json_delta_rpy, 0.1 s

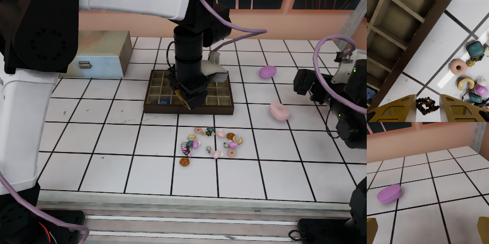R 362 -337 101, 97 -11 -22, -13 -98 -11, 93. L 293 8 73, 2 -2 -100, -81 -59 -1, 16. Camera -151 4 468, 69 3 -72, 3 -100 -1

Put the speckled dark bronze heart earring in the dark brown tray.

{"left": {"position": {"x": 10.0, "y": 3.9, "z": 0.0}, "grip": 0.16}}
